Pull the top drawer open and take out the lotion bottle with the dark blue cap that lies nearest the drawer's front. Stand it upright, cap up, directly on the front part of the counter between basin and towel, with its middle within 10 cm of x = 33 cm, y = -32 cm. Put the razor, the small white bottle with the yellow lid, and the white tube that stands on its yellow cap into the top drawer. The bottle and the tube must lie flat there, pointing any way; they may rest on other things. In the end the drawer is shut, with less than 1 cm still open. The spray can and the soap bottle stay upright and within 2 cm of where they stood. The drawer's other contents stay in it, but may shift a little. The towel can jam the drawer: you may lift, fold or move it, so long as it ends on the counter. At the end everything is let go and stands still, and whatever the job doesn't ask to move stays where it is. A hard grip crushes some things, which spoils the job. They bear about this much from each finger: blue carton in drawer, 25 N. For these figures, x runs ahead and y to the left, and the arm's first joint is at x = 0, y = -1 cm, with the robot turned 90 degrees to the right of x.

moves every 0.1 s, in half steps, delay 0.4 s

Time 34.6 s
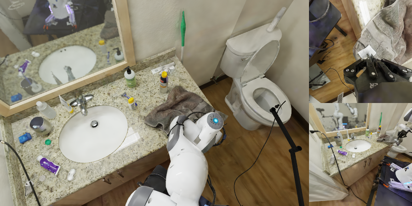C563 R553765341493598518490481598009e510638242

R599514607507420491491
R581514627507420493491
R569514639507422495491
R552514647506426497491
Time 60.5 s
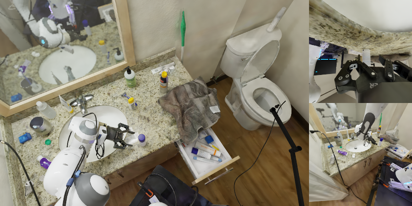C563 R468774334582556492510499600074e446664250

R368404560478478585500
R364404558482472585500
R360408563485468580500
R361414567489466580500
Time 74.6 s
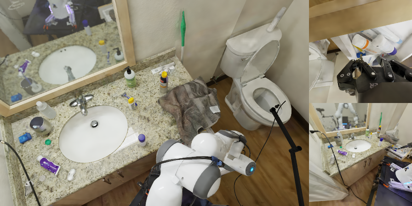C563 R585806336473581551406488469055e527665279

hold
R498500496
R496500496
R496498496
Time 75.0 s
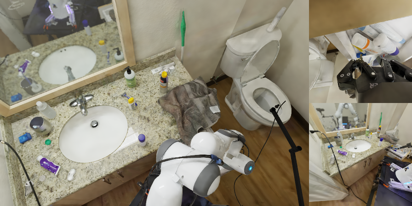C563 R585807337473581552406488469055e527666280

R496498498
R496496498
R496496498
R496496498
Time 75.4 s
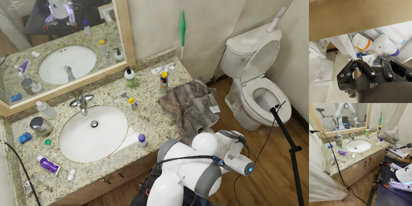C563 R585807337473581553406489468055e528666280

R496496496
R496496498
R498496498
R498496500
R498496500
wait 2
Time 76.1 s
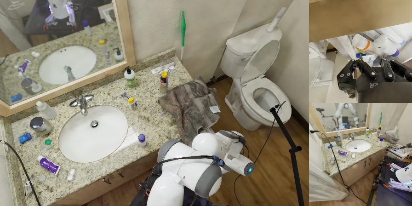C563 R585808336473581553406489468055e528666280

hold
hold
hold
R500500500498500498514
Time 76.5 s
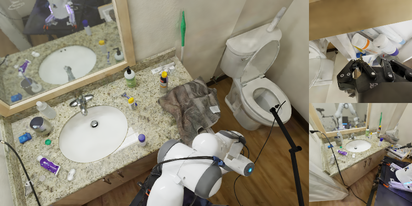C563 R585807336473580553406489468055e528665280

R502500498498500498510
R503478494498500500510
R506458485
R507418477500500500500
R504386469502498500500
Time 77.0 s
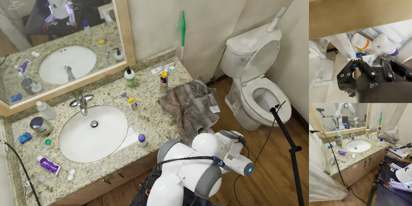C563 R585807336473581553406490468058e528665279

R479352478508496497500
R452332489513496494500
R424326503519494494500
R405328511521490493500
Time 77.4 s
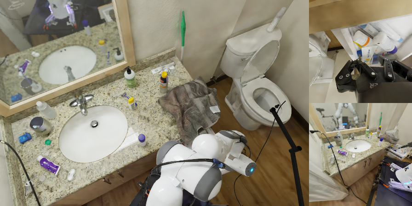C563 R586801336474581553406492467065e527661276

R386342523522484495500
R375358533520480498500
R364384546516474500500
R358406557512470501500
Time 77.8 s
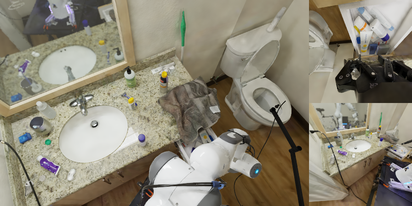C563 R584782336476578558407498464065e522650264

R353434566506468501500
R351456572502468502500
R352476574498472502500
R352488574494476503500
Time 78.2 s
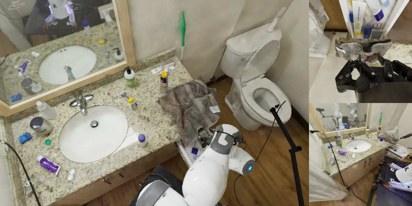C563 R564758343471570565412507453065e515639242

R354496576492482503500
R354498580492488503500
R355504582492492503500
R355514582490496503500
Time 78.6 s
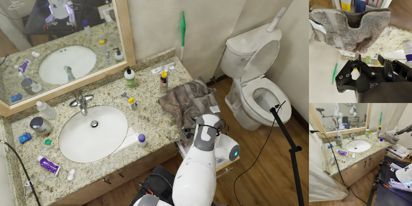C563 R540750354459567562422509438065e512637236

R355524582488500501500
R355532584486502502500
R363534583486504502500
R373536581488504501500
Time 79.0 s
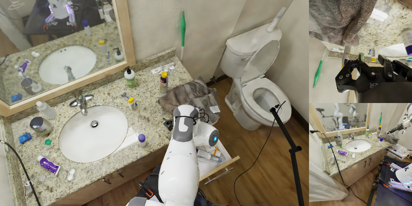C563 R515748362452567557428507431065e508637239

R396534575490504501500
R413532569490504501500
R439528560490504501500
R456524554492506503500
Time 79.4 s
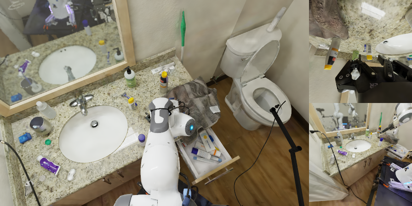C563 R491750370451569553429504429065e502638244

R477520543494506503500
R490518535496506500500
R498516530496506500500
R499514528496506500500
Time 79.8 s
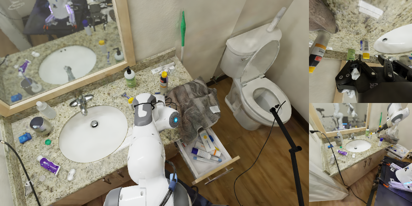C563 R476752376450570551430502429065e497640250

R499514526496504502500
R499514526496504502500
R499514522
R498512516
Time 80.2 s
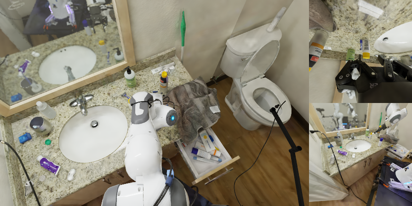C563 R475753378451570551430502429065e496641252

R499508510
R498502504
R498496498
R498494496
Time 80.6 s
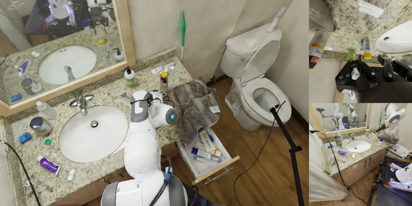C563 R475754380451571551428501430065e495642254

R499494494
R499494494
R501494494
R501494494
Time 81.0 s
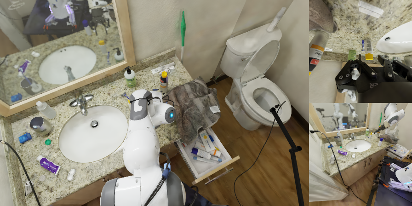C563 R475755382452571551428500431065e494643256

R501494494
R501494494
R499496494
R499498494
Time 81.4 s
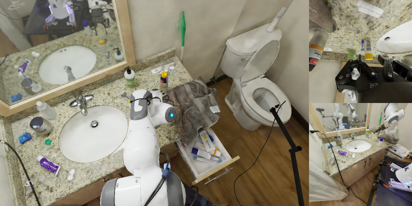C563 R474755382451571551428500430065e494643256

R501500492
R501502492
R501502494
R500502496
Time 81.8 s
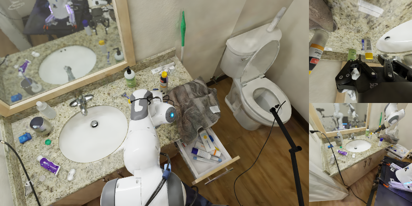C563 R474754382451571551428500430065e495643256

hold
hold
hold
R487514508500502498500
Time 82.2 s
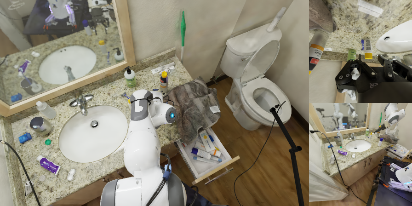C563 R474754381451571551428500431065e495643255

R476526515500506498500
R459546527500510498500
R450566540500514496500
R452576552499510494500
R459580561501508492500
R473570562501506492500
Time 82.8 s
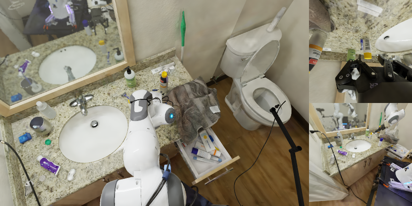C563 R472754381450570551427498431065e494643256

R483560560501504492500
R494542549501504492500
R499528540503504494500
R502518530503504494500
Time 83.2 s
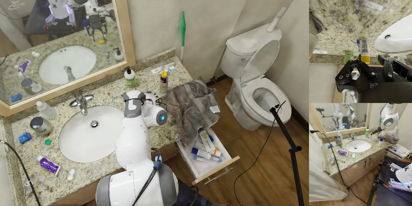C563 R464762383451570552425497434065e490646261

R501514526504504496500
R501514522503502494500
R501514522503502494500
R500514518
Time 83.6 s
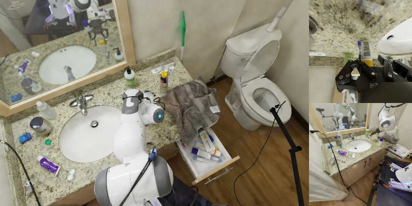C563 R463766387452571552424497435065e487649266

R500514514
R501508508
R502504504
hold
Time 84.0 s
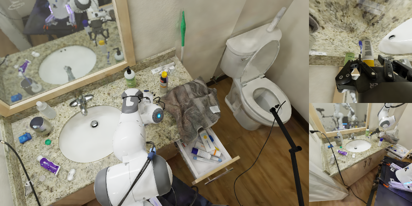C563 R463767388454571553424499435065e487650267

R502494498
R502494498
R502494496
R502494496
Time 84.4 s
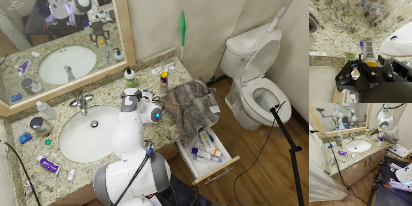C563 R463769390455572554424501435065e486652269

R502494496
R502494496
R502494496
R502496496
R500496496
R499498494
R499500494
R499500494
R499502494
R499502494
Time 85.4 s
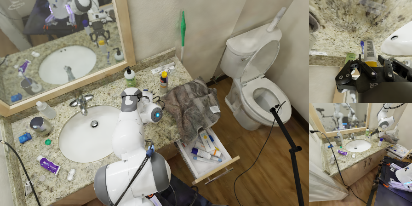C563 R463768391455571554423501436065e486652269

R499500494
R498500496
hold
hold
hold
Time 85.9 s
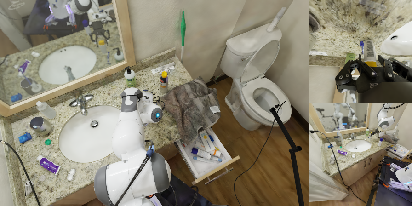C563 R463768390455571554423501436065e486651268

hold
R498500500498500502460
R498502500498500502460
R498502500498500502460
R500502500498500502460
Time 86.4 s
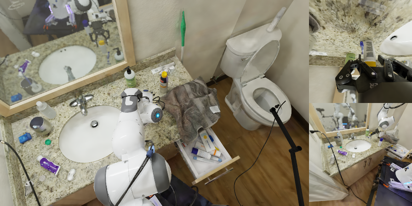C563 R463768390455571554423501436065e486651268

R500502502498500500460
R502502502498500500460
R507482495500500500461
R513464488500500500461
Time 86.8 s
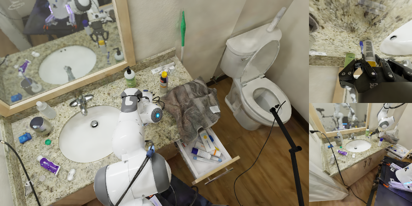C563 R463768390455571554424500435041e486651268

R518442482
R519424476
R517426476
R515436474
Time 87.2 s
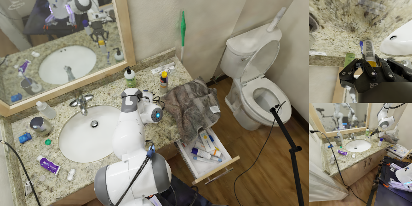C563 R463768390455571554424500435040e486651268

R510460479
R504480485
R501494492
R502500496
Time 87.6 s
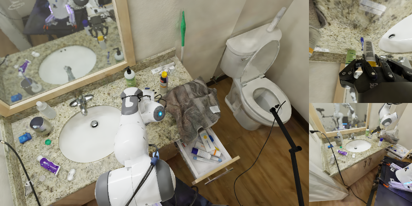C563 R465759388454571554424501435039e489647263

hold
hold
R500496502
R500496502
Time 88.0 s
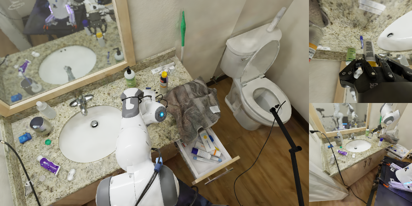C563 R466756386454571554424500435039e491645259

R498496502
R498496502
hold
hold
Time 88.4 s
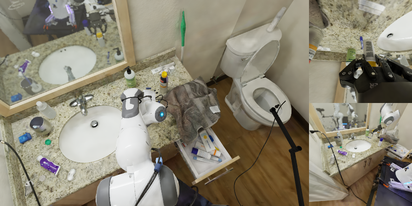C563 R467756385454571553424500435039e491645259

hold
hold
hold
R519498488493508505490
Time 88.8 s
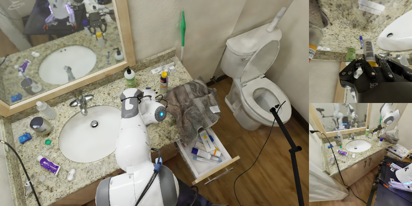C563 R466756385454571553424500435039e490645259

R539494473487514512490
R572488447476526521490
R598482422467536530490
R621476397460544539490
R633470382457548545490
R638468371454552550490
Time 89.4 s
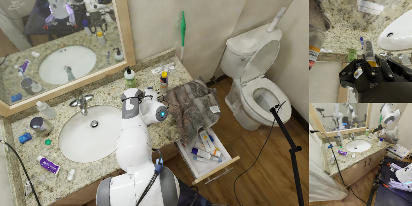C563 R468756385455572553422497438039e491645258

R635466367454554552490
R629468366452556554490
R625470366452556554490
R621476367452560556490
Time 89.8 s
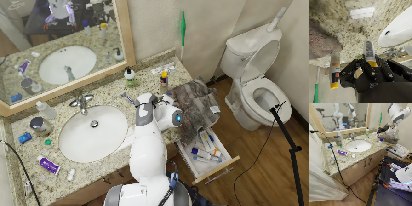C563 R488754374455575549412472462039e499640249

R619480367452562556490
R615484366452566556490
R613488366450568556490
R611492364450570558490
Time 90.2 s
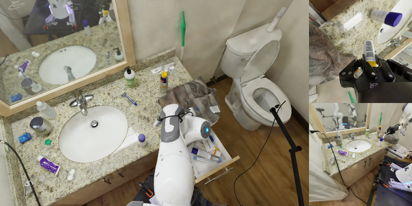C563 R511751355450575544416445499039e508637235

R609496366449574560490
R610510376449584562490
R612520388445594563490
R607538417445602559490
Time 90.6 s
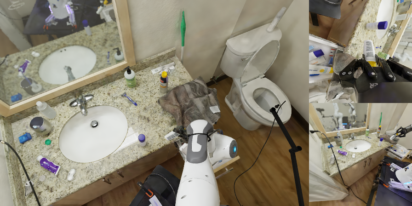C563 R530750335445572543440431540039e514636224

R604550439444606555490
R596568475445608549490
R593584501447612543490
R588598526446614537490
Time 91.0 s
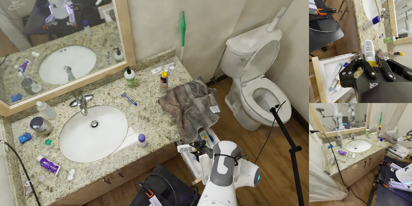C563 R548753316444567549488435575039e516637218

R585608536445614531490
R578614545445608529490
R574618548447604526490
R568626548452590522490
